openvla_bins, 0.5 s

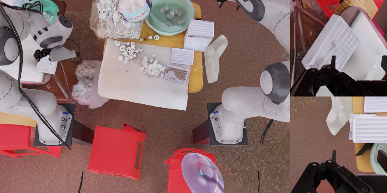R 389 -417 1065, 1 28 96, -99 -15 5, 74. L -567 -212 1293, -59 39 71, -63 32 -71, 80. Camera 1251, 0 -28 -96

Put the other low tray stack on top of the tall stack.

128 128 128 128 128 128 214 160 137 132 111 104 195 213
